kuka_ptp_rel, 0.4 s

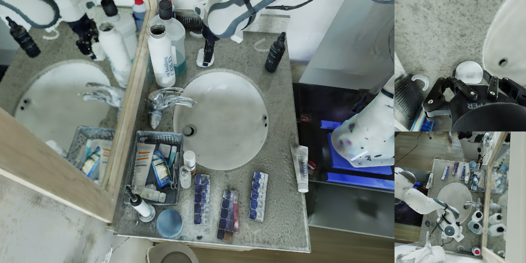R joints -23 27 -5 -115 14 147 -42, 570 -277 19, 15 5 -99, -4 100 5, 80. Camera 518 457 788, 5 -46 -89, -99 -12 0

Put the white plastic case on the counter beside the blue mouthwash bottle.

PTP_REL {A1 0.40, A2 -0.10, A3 -0.26, A4 -0.12, A5 -0.36, A6 0.15, A7 0.79}
GRIP(87.6)
